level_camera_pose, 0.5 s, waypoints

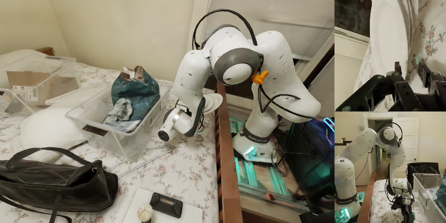R 178 633 735, 46 28 84, 21 89 -41, 32. Camera 692, 5 64 77, 100 -7 0
R544658434546528584521589459032

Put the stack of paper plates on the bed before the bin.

R545659435545530584520589458032
